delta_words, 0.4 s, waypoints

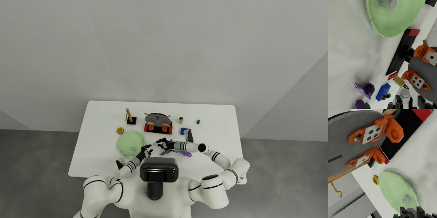R -45 1203 409, -82 50 27, 26 75 -61, 21. L -100 1186 370, 52 47 71, -25 -71 66, 30. Camera 1330, -1 87 49, 100 1 0

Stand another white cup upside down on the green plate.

R away 1 tipaway 0 close 21 L right 22 down 19 away 30 cw 1 tipright 1 open 1
